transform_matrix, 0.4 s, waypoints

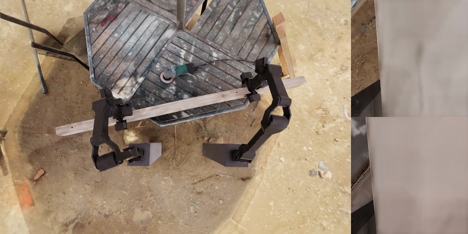R 402 -364 58, -5 0 -100, -97 -22 5, 44. L 228 399 65, -4 -1 -100, -97 -23 4, 46. Camera 81 73 866, 19 1 -98, 1 -100 -1
right matrix: 0.220 -0.974 -0.053 0.402 -0.975 -0.220 0.005 -0.364 -0.016 0.051 -0.999 0.058; gripper: 0.044
left matrix: 0.233 -0.972 -0.043 0.228 -0.972 -0.233 -0.012 0.399 0.002 0.044 -0.999 0.065; gripper: 0.046

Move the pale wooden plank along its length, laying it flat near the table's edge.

right matrix: 0.219 -0.975 -0.025 0.405 -0.975 -0.220 0.015 -0.205 -0.020 0.021 -1.000 0.063; gripper: 0.000
left matrix: 0.230 -0.973 -0.032 0.228 -0.973 -0.230 0.008 0.559 -0.015 0.029 -0.999 0.063; gripper: 0.000
